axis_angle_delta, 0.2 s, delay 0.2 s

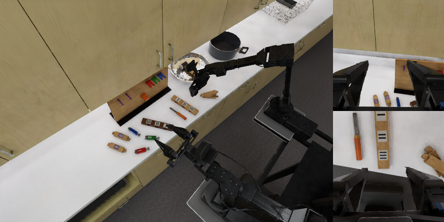R 428 -125 182, 20 4 -98, 5 -100 -3, 65. L 293 312 481, 100 6 7, 7 -100 -1, 65. Camera 85 525 1132, 35 -39 -86, -75 -67 0

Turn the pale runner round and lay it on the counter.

right position: 2.9 1.3 -4.7; rotation: -0.25 0.97 0.04 5.7
left position: 0.0 0.0 0.0
